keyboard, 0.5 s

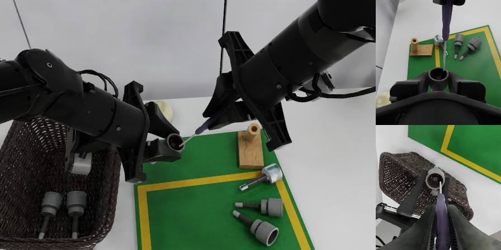R 37 334 349, -53 82 21, 36 44 -82, 10. L -27 420 378, 64 72 27, 8 29 -95, 30. Camera 583, 0 71 71, 100 0 0

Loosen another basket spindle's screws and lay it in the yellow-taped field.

R> f3 w2 x10 L> x30
